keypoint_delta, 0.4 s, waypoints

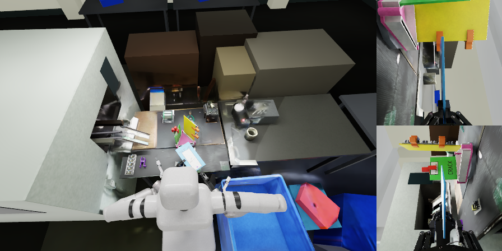R 80 1201 343, -56 0 83, 0 100 0, 35. L -51 1201 442, 65 0 76, 0 -100 0, 4. Camera 1330, -1 85 53, 100 2 0

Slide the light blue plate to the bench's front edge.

R484499522500498500500506500 L500499500502505498501496498
